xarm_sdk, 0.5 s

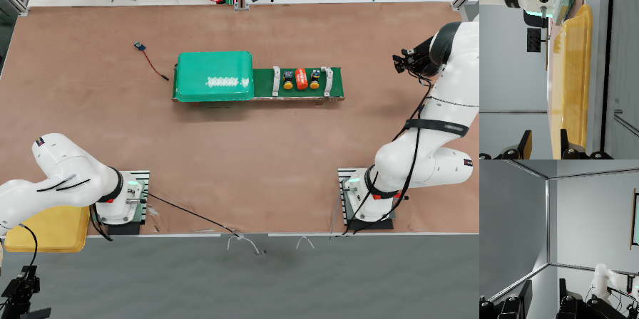R 427 -578 298, 2 93 38, 1 38 -93, 32. L -315 825 59, 99 -4 -10, -10 -3 -99, 32. Camera -178 14 1068, 27 0 -96, -1 -100 -1
right.set_servo_cartesian([426.7, -577.6, 298.2, -67.9, -0.1, -1.3])
right.set_gripper_position(303)
left.set_servo_cartesian([-314.8, 824.6, 59.1, -95.7, -2.2, -92.3])
left.set_gripper_position(303)

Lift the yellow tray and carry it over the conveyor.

right.set_servo_cartesian([426.7, -577.6, 298.1, -67.8, -0.2, -1.2])
right.set_gripper_position(306)
left.set_servo_cartesian([-309.8, 827.4, 21.2, -89.6, -0.2, -92.1])
left.set_gripper_position(307)
